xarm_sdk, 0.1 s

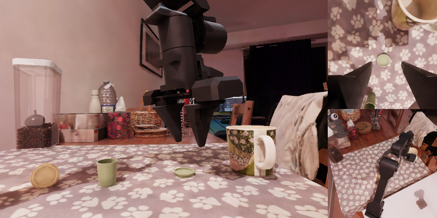R 266 -364 67, 9 -12 -99, -84 -55 -1, 54. Camera -42 -322 109, 100 0 2, 0 -100 -2
arm.set_servo_cartesian([266.5, -363.5, 67.1, -179.5, -8.2, -56.8])
arm.set_gripper_position(533)

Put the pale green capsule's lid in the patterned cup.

arm.set_servo_cartesian([265.6, -361.4, 63.0, -179.6, -7.6, -56.8])
arm.set_gripper_position(529)
